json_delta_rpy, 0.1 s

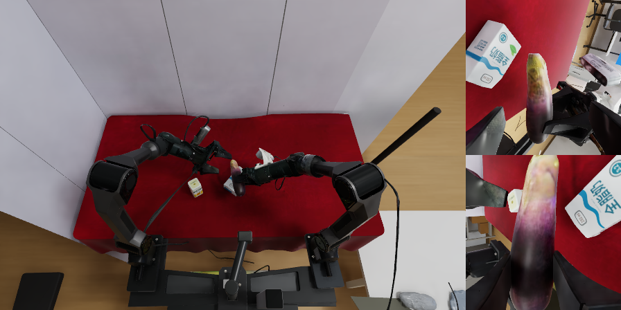R 218 -33 154, 3 81 -58, 15 -58 -80, 37. L 275 35 185, -4 -83 -56, 23 -55 80, 83. Camera -186 2 1013, 51 -1 -86, -2 -100 0

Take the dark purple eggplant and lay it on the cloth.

{"right": {"grip": 0.00}, "left": {"position": {"x": -3.8, "y": -8.2, "z": -7.1}, "grip": 0.82}}
